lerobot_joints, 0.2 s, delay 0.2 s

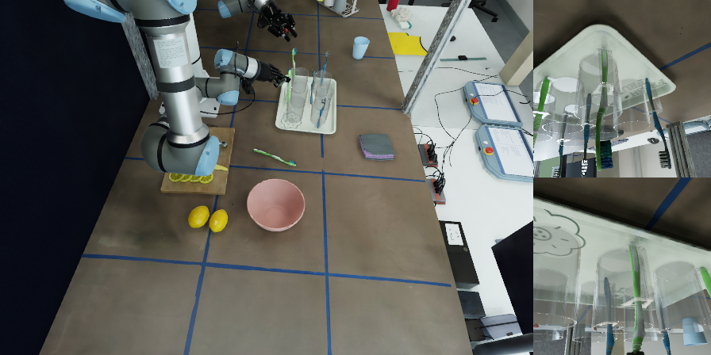R joints 10 -62 95 -42 46 -131, 426 -26 146, 80 34 -50, -37 93 5, 6. L joints -20 -96 -107 -163 -66 153, 435 187 214, 68 -57 -47, 67 74 7, 42. Camera 403 -1121 985, -3 57 -82, 100 7 1
{"right_j1.pos": 9.7, "right_j2.pos": -62.3, "right_j3.pos": 95.2, "right_j4.pos": -42.2, "right_j5.pos": 45.5, "right_j6.pos": -130.6, "right_grip.pos": 6, "left_j1.pos": -20.1, "left_j2.pos": -95.7, "left_j3.pos": -107.2, "left_j4.pos": -163.0, "left_j5.pos": -66.5, "left_j6.pos": 153.4, "left_grip.pos": 48}

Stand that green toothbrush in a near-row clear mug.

{"right_j1.pos": 9.7, "right_j2.pos": -62.2, "right_j3.pos": 95.3, "right_j4.pos": -42.3, "right_j5.pos": 45.5, "right_j6.pos": -130.5, "right_grip.pos": 48, "left_j1.pos": -20.1, "left_j2.pos": -95.7, "left_j3.pos": -107.2, "left_j4.pos": -163.0, "left_j5.pos": -66.5, "left_j6.pos": 153.4, "left_grip.pos": 48}
